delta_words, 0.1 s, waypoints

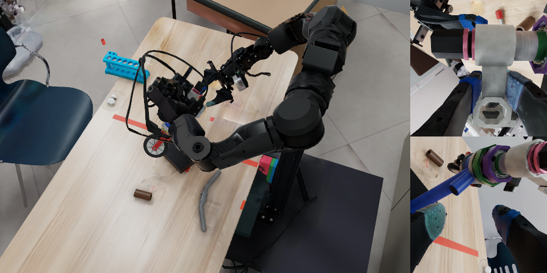R -2 1067 856, -64 11 -76, -45 -85 26, 43. L -62 992 827, 26 73 63, -57 64 -51, 20. Camera 1240, 0 83 56, 100 0 0

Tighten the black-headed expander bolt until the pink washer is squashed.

R right 23 up 61 away 22 tipaway 19 ccw 10 tipleft 9 open 1 L left 1 near 1 tipaway 0 close 20
